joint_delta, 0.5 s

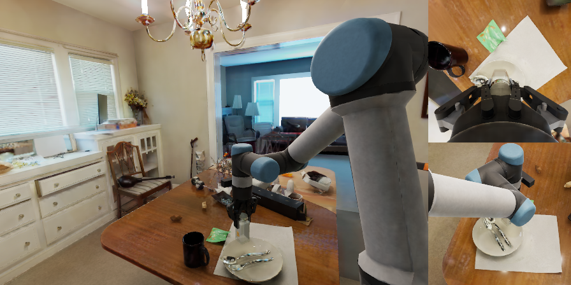R joints -207 -75 119 -134 -90 -3, 501 -102 141, 0 0 -100, -40 -91 0, 40. Camera 133 529 595, 61 -77 -19, -79 -61 -3

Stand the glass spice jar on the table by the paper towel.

R481505487506500453460
